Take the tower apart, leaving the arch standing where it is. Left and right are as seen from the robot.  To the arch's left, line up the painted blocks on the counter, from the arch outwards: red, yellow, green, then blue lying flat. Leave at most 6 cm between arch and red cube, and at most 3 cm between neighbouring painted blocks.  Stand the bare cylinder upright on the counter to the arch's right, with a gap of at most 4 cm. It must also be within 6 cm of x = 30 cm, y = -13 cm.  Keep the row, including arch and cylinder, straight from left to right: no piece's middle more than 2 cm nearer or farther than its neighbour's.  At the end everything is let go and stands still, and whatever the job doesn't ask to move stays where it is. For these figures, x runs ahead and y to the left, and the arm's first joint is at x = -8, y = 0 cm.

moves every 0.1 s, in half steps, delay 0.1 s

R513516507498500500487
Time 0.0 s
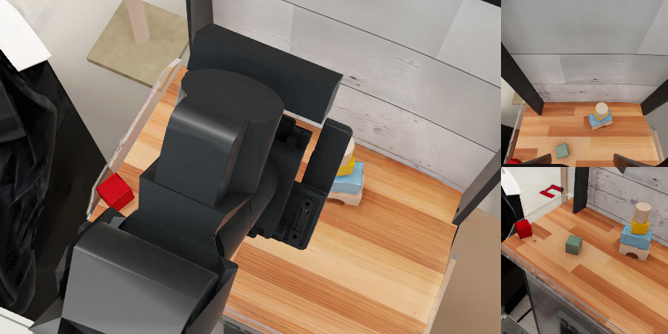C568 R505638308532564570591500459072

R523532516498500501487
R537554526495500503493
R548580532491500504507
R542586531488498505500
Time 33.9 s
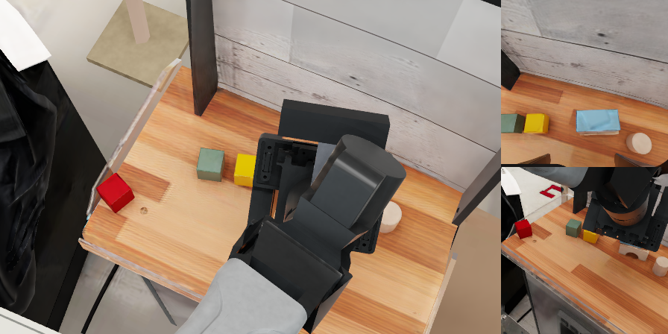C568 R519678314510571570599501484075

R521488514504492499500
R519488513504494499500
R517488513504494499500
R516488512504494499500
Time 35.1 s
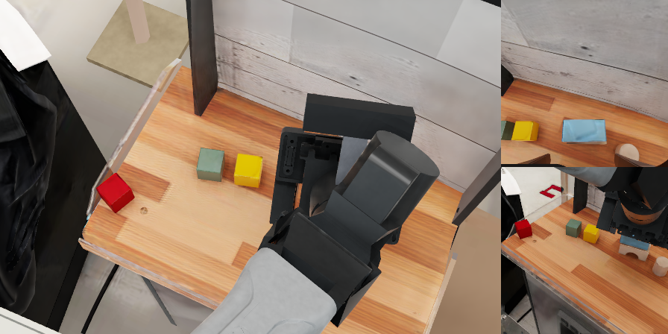C568 R524677316509569572599501487075

hold
hold
hold
hold
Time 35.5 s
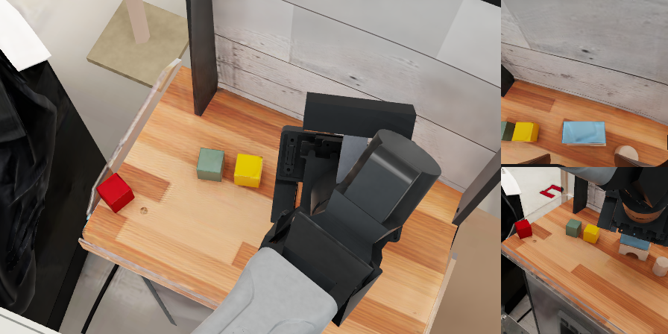C568 R524676316508568573599501488075

hold
R501506504498498501500
R503512511
R504518517500496502500
R501522519
R500520525
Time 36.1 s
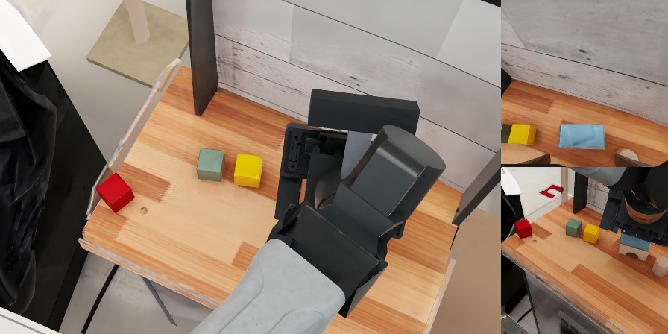C568 R525679317507569572599502488075

R502516532
R504510534505498495500
R502508533505498495500
R499506531503498495500
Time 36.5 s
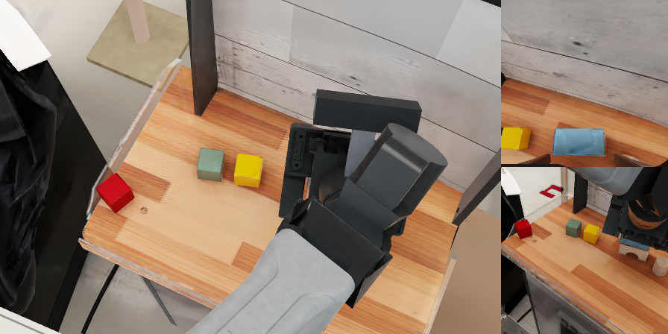C568 R525683320506570571599503489075

R500502525
R500502523
R503504521
R502508523
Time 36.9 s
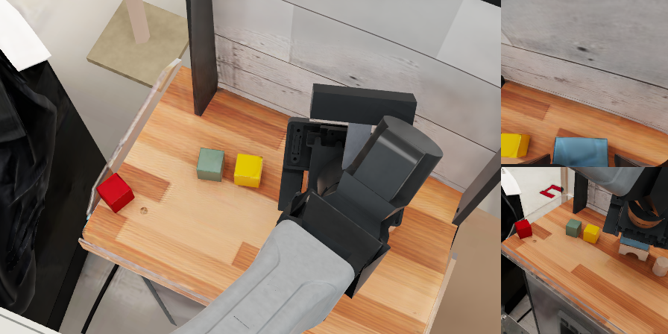C568 R525684322505569572600502491075

R501510521
R500506516
R501500513
R501496513
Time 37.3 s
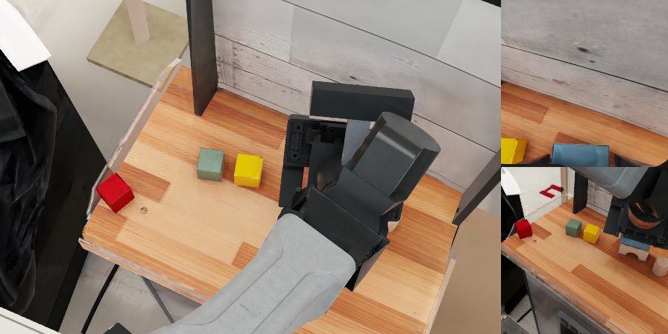C568 R526685324505569572600502491075

R500498510
R500498508
R501500504
hold
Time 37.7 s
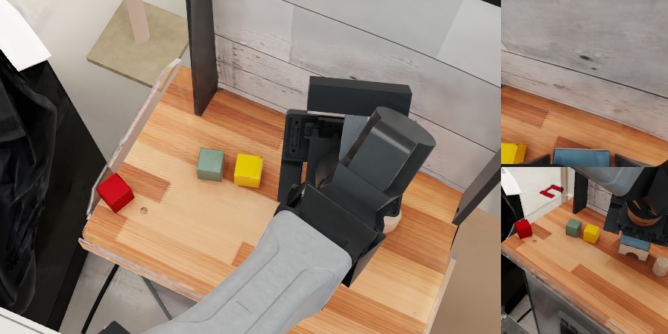C568 R526685325507568573600500490074

hold
hold
hold
hold
R498500500500498502460
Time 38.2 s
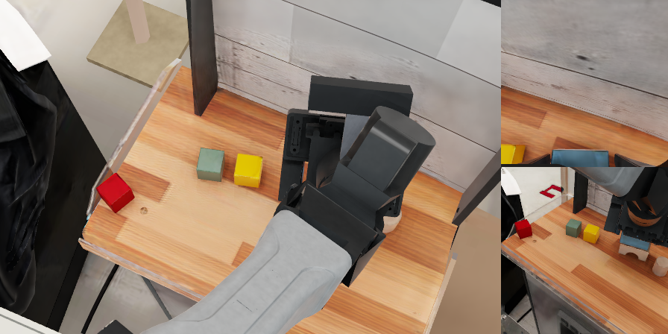C568 R526685325507569572599500490074

R498500500500498502460
R498500500500498502460
R497502497500498502460
R497502497500498502460
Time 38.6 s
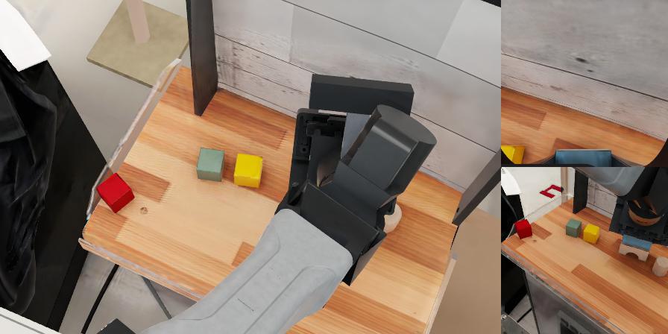C568 R526685325507568572599500490057

R497502497500498502460
R497484497
R495468497
R467464500
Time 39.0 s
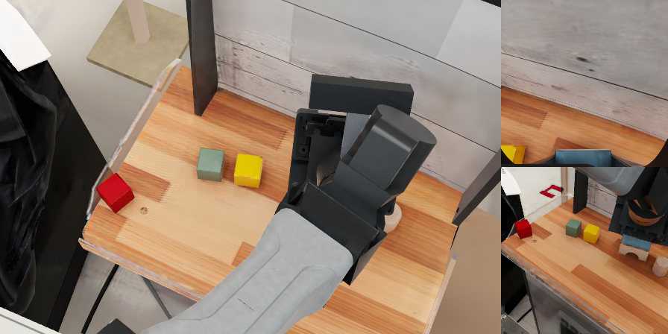C568 R526685325507569572599501490057

R439462503502502499490
R425466502
R413472501
R420480499500508500490
